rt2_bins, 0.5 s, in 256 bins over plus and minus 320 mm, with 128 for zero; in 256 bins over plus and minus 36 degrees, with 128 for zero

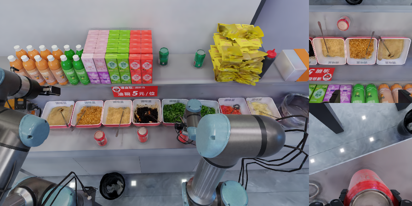R 395 -233 100, 0 0 -100, 34 94 0, 66. L 377 410 546, 50 0 -87, -1 100 -1, 88. Camera -115 -7 1170, 57 -3 -82, -3 -100 2

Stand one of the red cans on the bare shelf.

0 131 127 135 128 128 142 116 128 128 128 128 128 128 0
